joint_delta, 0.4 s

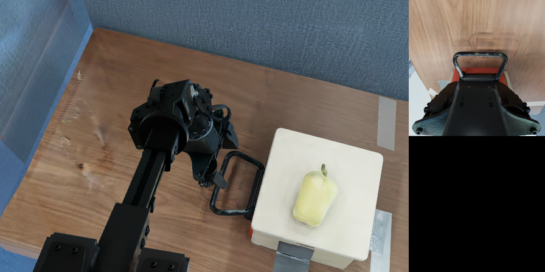R joints 10 16 11 -23 65 -73, 338 -3 116, 1 -34 -94, 100 5 0, 48. Camera 67 -74 776, 41 14 -90, 33 -94 0

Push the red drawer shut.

done
